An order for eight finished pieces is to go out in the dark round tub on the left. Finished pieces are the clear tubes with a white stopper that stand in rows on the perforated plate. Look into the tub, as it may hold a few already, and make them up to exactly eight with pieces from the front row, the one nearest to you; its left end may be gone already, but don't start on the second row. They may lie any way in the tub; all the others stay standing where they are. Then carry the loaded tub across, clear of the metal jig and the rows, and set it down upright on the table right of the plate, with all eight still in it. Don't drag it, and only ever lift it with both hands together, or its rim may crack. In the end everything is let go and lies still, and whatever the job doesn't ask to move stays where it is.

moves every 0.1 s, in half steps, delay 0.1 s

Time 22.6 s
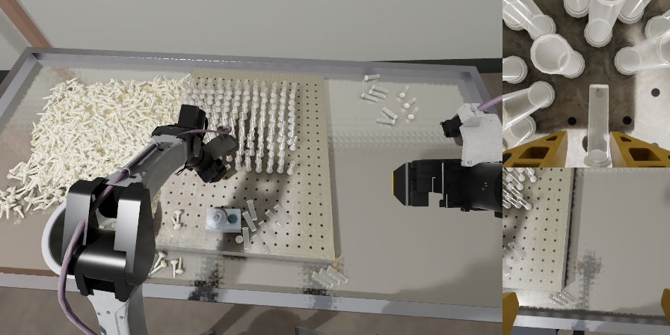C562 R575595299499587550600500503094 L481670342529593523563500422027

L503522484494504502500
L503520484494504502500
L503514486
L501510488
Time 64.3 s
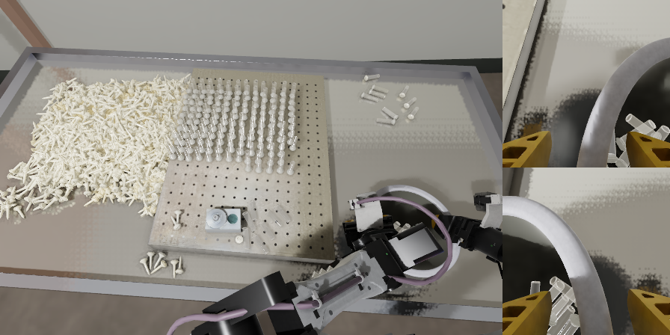C562 R622659302472569567593536502049 L575661302522572566594466505050

R524438469502496492500 L492434462
R542408460507498486500 L491402445504502496500
R558384457511498479500 L489370435506502490500
R558378457513498475500 L489350435507500484500
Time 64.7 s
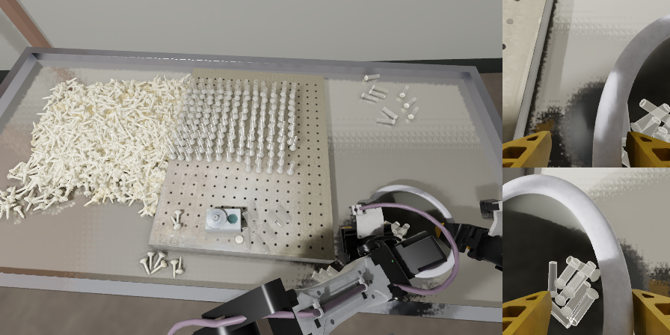C562 R621654295466570563590543501049 L572659296518575564597475502050

R545410476513496475500 L490380459507498484500
R532444494511496479500 L495420482507496484500
R518466503509496484500 L496452496505496488500
R516472503507498488500 L494464498502496492500
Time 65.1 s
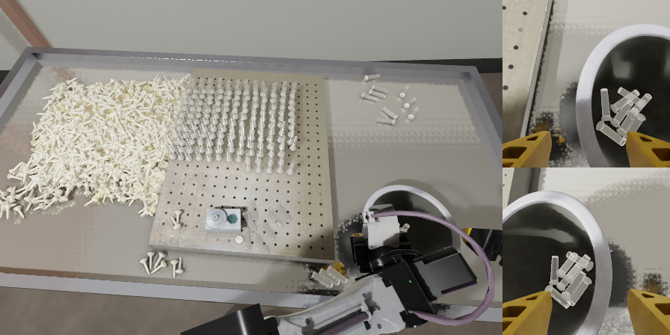C562 R625644290469570565592538503049 L572647289521573565596471501050

R516472503507498488500 L494464498502496492500
R516472503507500488500 L496464498502496492500
R514476503505500490500 L498462498503498490500
R508482502502500494500 L498466500502498492500
